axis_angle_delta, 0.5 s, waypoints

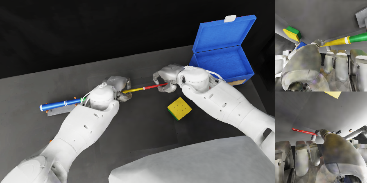R 541 -109 59, -1 34 -94, -100 -2 0, 5, tips -36 -88 191, -34 -99 191, -19 -77 100, 0 -79 94, 19 -84 81. L 541 17 57, 0 -35 -94, 100 0 0, 10, tips -39 88 191, -37 104 192, -17 76 101, 2 78 95, 22 81 85. Camera 191 52 875, 38 -8 -92, -20 -98 0

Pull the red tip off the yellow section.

right position: 0.1 -2.8 0.0; rotation: -0.42 -0.23 -0.88 0.3; gripper: 0.0; thumb: 0.0 0.0 0.0; index: 0.0 0.0 0.0; ring: 0.0 0.0 0.0
left position: 0.1 0.2 0.0; rotation: 0.66 -0.17 0.74 0.2; gripper: 0.0; ring: 0.0 0.0 0.0; little: 0.0 0.0 0.0
